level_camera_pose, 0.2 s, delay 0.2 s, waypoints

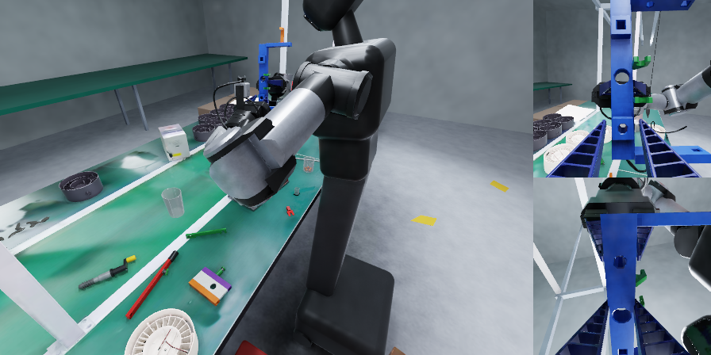R -8 194 896, -34 -23 -91, 94 -7 -33, 28. L -20 234 854, 30 -29 91, 94 -8 -33, 40. Camera 644, 0 56 83, 100 0 0
R498549474466477409594493467028 L495558463530471591594492467040

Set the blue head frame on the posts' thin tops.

R498549474467477408594493467000 L496557467530471591594493466040
